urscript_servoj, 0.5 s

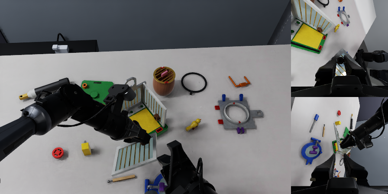R joints 86 71 -39 -62 43 8, 185 -39 195, 69 35 -63, 60 20 77, 25. L joints -34 105 -68 -53 54 39, 289 6 136, -3 -70 -71, -54 -59 60, 20. Camera -8 16 719, 59 -4 -81, -6 -100 0
servoj([1.5037, 1.2440, -0.6819, -1.0871, 0.7507, 0.1331]) # right
rq_move(192) # right
servoj([-0.5910, 1.8350, -1.1881, -0.9309, 0.9364, 0.6754]) # left
rq_move(203) # left

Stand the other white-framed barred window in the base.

servoj([1.5611, 1.3270, -0.6529, -1.2712, 0.7529, 0.1386]) # right
rq_move(255) # left
